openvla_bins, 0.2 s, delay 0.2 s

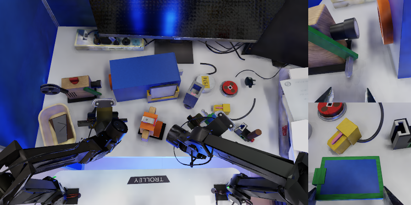R 206 90 805, 48 -27 83, 66 74 -15, 70. L -200 22 846, -27 -63 72, 94 -3 33, 36. Camera 856, 3 -37 -93

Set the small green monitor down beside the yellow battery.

124 133 138 127 132 119 84 128 127 130 131 126 131 101
